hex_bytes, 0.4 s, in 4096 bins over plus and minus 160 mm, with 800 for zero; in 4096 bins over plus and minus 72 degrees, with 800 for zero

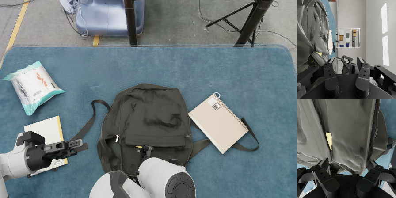R -43 742 68, -31 92 24, -16 20 -97, 85. L -229 674 123, 96 0 28, 0 -100 0, 50. Camera 847, -1 92 39, 100 1 0

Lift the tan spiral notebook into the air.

8038077FA8008008000028008008008008008006A0
